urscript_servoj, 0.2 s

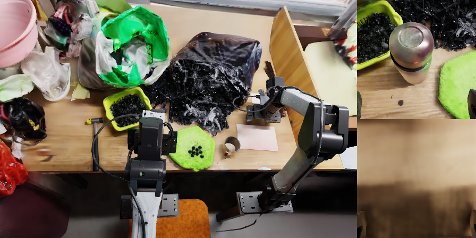R joints -7 107 68 -43 1 -1, 355 -267 15, 13 -4 -99, -10 -99 2, 97. L joints -3 32 48 -59 0 0, 192 207 212, 72 -5 -69, -7 -100 0, 97. Camera -110 200 854, 48 -10 -87, -4 -99 9
servoj([-0.1278, 1.8737, 1.1828, -0.7440, 0.0214, -0.0238]) # right
rq_move(2) # right
servoj([-0.0607, 0.5602, 0.8359, -1.0312, 0.0052, 0.0076]) # left
rq_move(3) # left

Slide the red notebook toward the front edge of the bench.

servoj([-0.1295, 1.8559, 1.1329, -0.7390, -0.0017, -0.0406]) # right
rq_move(0) # right
servoj([-0.0605, 0.5509, 0.8491, -1.0303, 0.0030, -0.0026]) # left
rq_move(1) # left
